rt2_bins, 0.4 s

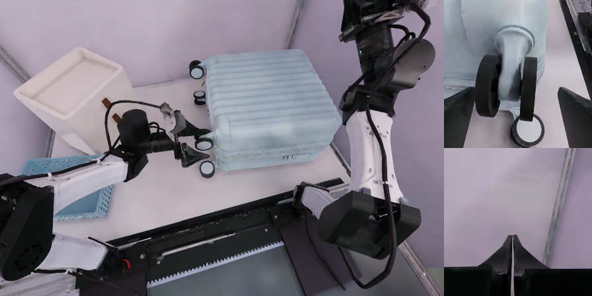R 297 -396 525, 81 5 59, -6 -99 16, 0. L 241 -35 188, -2 -99 -12, -100 3 -2, 84. Camera -116 3 720, 51 -15 -85, -27 -96 0

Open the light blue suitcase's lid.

0 128 128 128 129 129 128 255 128 128 128 128 128 128 237
